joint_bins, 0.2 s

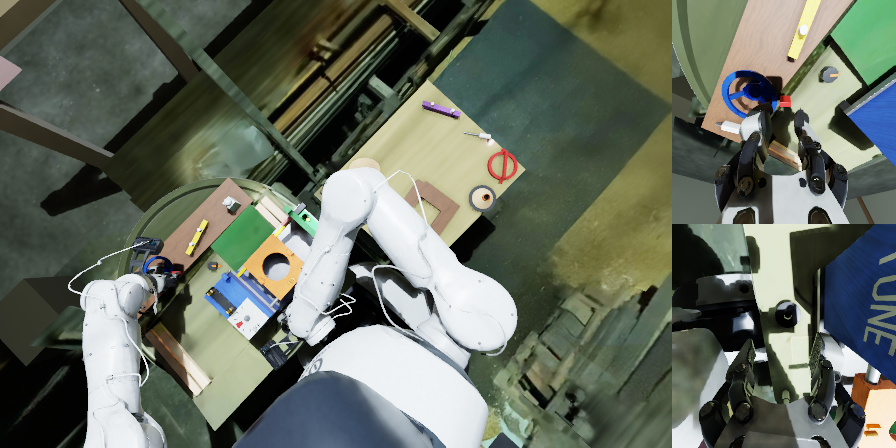R joints 2 -82 -37 -115 -6 27 36, 184 73 117, 1 37 -93, 100 -9 -2, 77. L joints 2 -67 19 -48 4 -25 -53, 555 216 132, 11 -12 -99, -78 -62 -1, 28. Camera 231 -151 1132, 7 -8 -99, -73 -68 0

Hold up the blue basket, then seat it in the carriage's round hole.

128 128 128 128 128 128 128 165 132 123 129 137 129 125 131 57
